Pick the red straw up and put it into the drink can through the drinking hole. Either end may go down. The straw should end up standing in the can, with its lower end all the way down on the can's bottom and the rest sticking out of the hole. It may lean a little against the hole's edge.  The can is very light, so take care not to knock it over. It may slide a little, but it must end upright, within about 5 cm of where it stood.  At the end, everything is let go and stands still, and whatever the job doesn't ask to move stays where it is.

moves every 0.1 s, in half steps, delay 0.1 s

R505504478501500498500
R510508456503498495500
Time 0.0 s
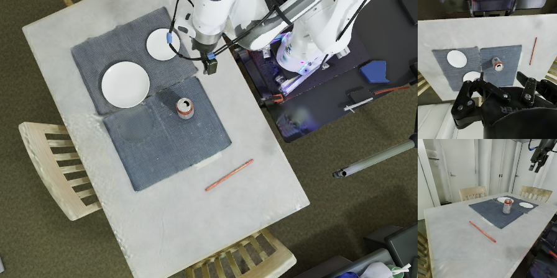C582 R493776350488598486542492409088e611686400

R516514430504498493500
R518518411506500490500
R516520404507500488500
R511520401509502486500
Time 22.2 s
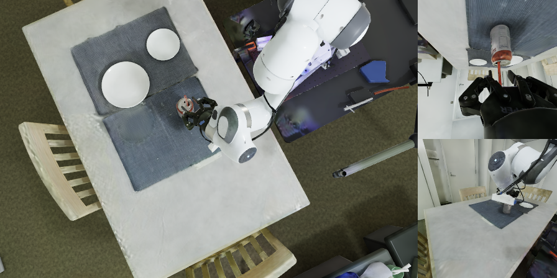C582 R482818327444557560427500432053e566691353

R554420442
R547404447
R530406464501502494500
R518414479500502492500
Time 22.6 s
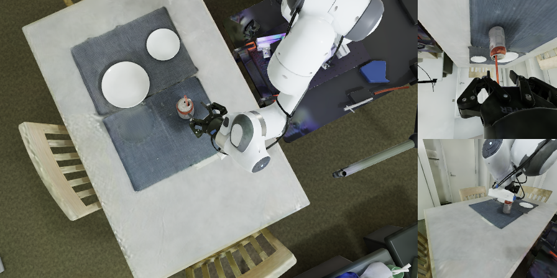C582 R489806319442555560426497432058e571688356

R510446489502502491500
R507474494502502491500
R507494494502502491500
R507504494502502491500
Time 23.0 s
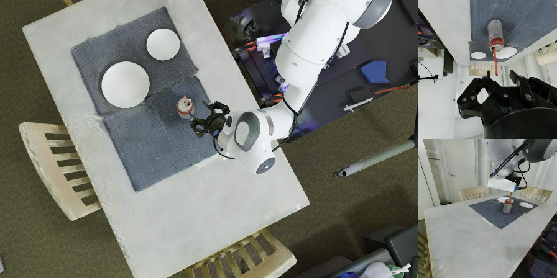C582 R490797318442556560426496433058e574686361

R507506494504502491500
R507506494504502491500
R502504493502500493500
R498502492
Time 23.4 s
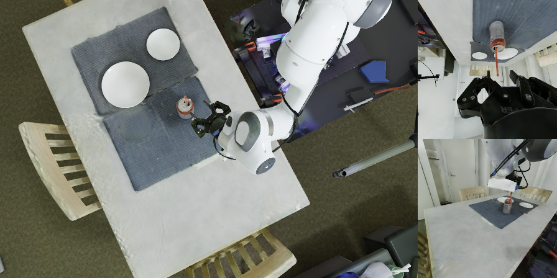C582 R491797318444557560426498433058e574686361

R494502493
R495504497
R496504499
R496504501
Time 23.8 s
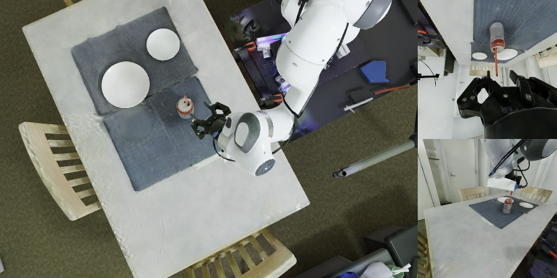C582 R491797317445557560426500433058e574686360

hold
hold
hold
hold
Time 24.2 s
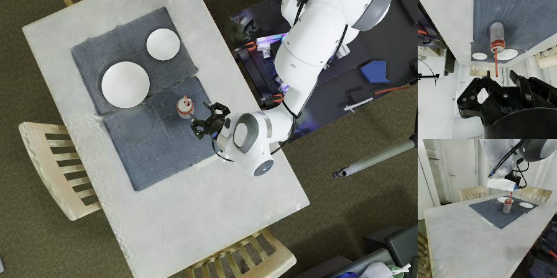C582 R490798317445557561426500433058e574686360

hold
hold
hold
hold
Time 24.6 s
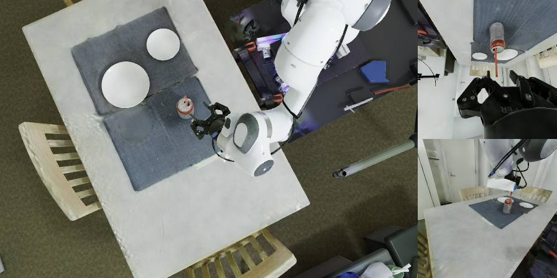C582 R490798317445557561426500433058e574686360

hold
hold
hold
hold
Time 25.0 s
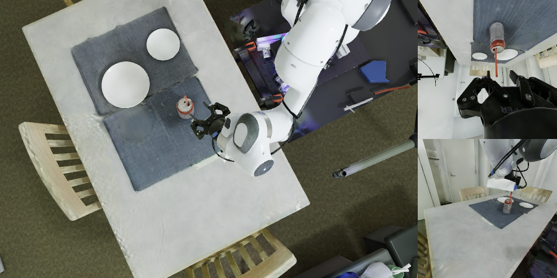C582 R490798317445557561426500433058e574686360

hold
hold
hold
hold
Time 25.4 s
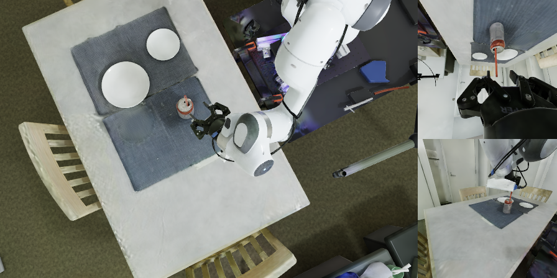C582 R490798317445557561426500433058e574686360

done
